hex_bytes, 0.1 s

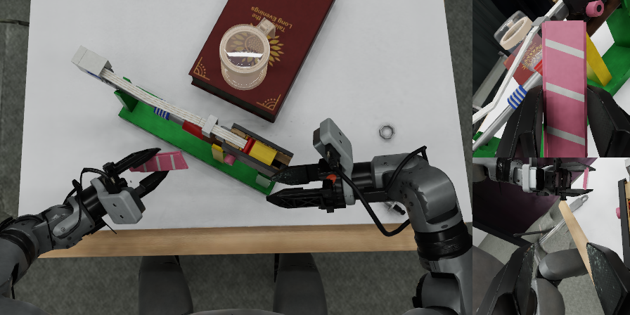R 56 733 93, -96 29 -4, 18 70 69, 42. L -120 818 145, 79 21 58, 38 57 -73, 31. Camera 952, 0 98 18, 100 0 0

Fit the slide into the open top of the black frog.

8168078337D17C57357B7800800800800800800FE9
